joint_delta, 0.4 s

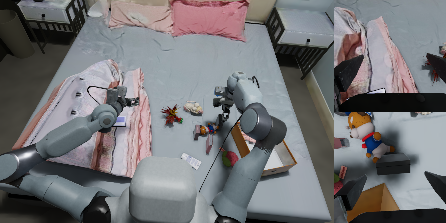R joints -113 -73 41 64 73 -7 -67, 589 -297 108, 0 0 -100, 100 -9 0, 100. L joints 112 21 -100 -123 -139 30 -56, 551 226 286, 82 -8 -57, -11 -99 -1, 101. Camera -95 -9 1115, 56 3 -83, 8 -100 2

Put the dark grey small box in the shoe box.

R485504500513489517524499
